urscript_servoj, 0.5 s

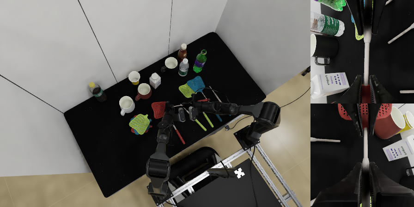R joints 35 95 -38 -21 -18 -34, 327 -58 135, 61 55 -57, 76 -22 61, 8. L joints -38 101 -55 70 -6 4, 354 12 127, 52 -54 -66, -71 16 -68, 9. Camera 85 254 1362, 26 -13 -96, -49 -87 -1
servoj([0.6096, 1.6506, -0.6675, -0.3636, -0.3123, -0.5853]) # right
rq_move(235) # right
servoj([-0.6616, 1.7695, -0.9559, 1.2268, -0.1079, 0.0658]) # left
rq_move(233) # left

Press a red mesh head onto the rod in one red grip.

servoj([0.6280, 1.6558, -0.6764, -0.3600, -0.3188, -0.5956]) # right
rq_move(255) # right
servoj([-0.6886, 1.7696, -0.9592, 1.2169, -0.1385, 0.0771]) # left
rq_move(255) # left
